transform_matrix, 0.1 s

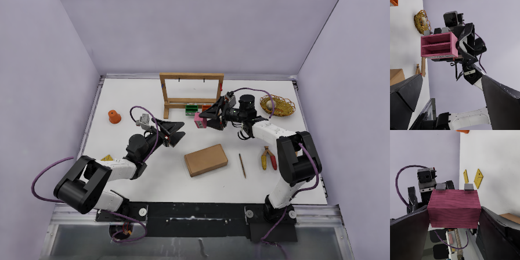R 358 -33 186, 31 91 -27, -1 -28 -96, 64. L 296 68 203, 74 -67 3, -6 -2 100, 87. Camera -149 10 974, 50 0 -87, 1 -100 1
right matrix: 0.951 -0.013 0.309 0.358 -0.301 -0.277 0.913 -0.033 0.074 -0.961 -0.267 0.186; gripper: 0.064
left matrix: 0.669 -0.062 0.740 0.296 0.741 -0.019 -0.672 0.068 0.056 0.998 0.034 0.203; gripper: 0.087

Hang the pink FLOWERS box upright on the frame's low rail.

right matrix: 0.952 0.053 0.300 0.352 -0.287 -0.174 0.942 -0.018 0.102 -0.983 -0.150 0.217; gripper: 0.050
left matrix: 0.642 -0.071 0.763 0.299 0.767 0.066 -0.639 0.066 -0.005 0.995 0.096 0.212
